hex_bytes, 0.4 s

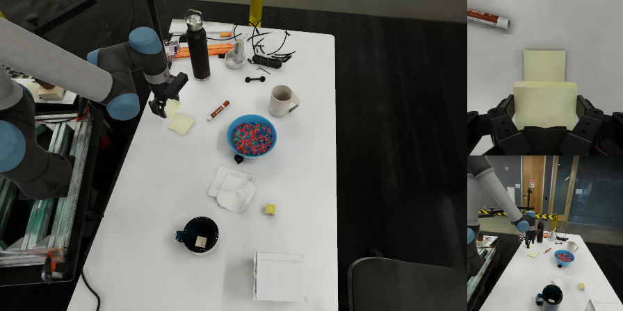R -228 782 593, 3 100 -1, -47 0 -88, 73. Camera 878, 0 89 45, 100 0 0

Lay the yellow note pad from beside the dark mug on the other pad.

95F7F4A4B7FE7FF8179C8
